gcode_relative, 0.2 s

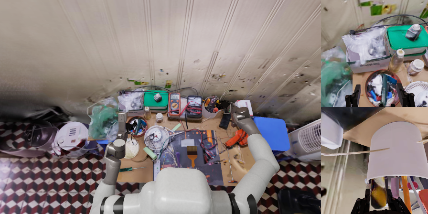R 631 -374 145, 68 26 -68, -41 91 -6, 32. L 467 246 252, 80 -9 -59, -13 -99 -2, 70. Camera 34 53 1361, 43 -1 -90, -3 -100 -1

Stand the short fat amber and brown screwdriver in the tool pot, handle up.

T1 G91 G1 X-0.5 Y0.1 Z1.1 A0.0 B0.0 C0.0 S21.9
